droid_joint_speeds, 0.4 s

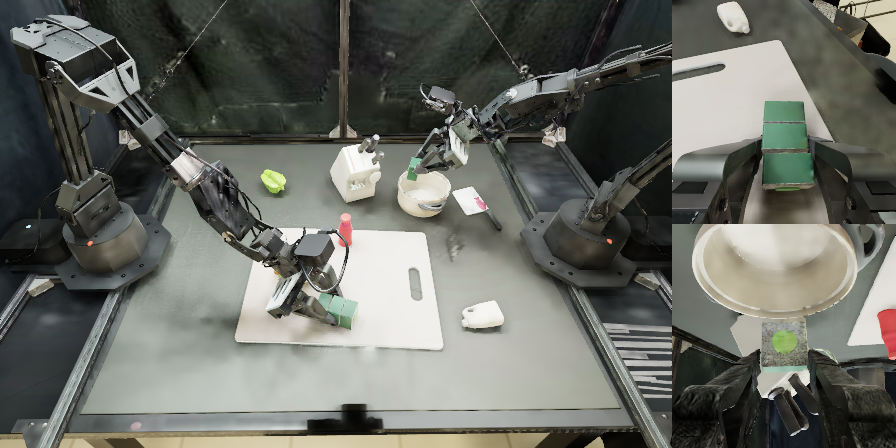R joints -38 -18 54 -123 -19 107, 162 -157 113, 17 70 -69, -97 24 1, 36. L joints -19 15 41 11 -15 -6, -148 24 28, -28 -71 -64, -93 37 0, 36. Camera -546 27 626, 72 -1 -70, -1 -100 0

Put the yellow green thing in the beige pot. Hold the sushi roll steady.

[0.02, 0.29, 0.06, 0.75, 0.16, -0.78, 1.00, 0.00, 0.00, -0.01, 0.01, 0.01, -0.01, 1.00]
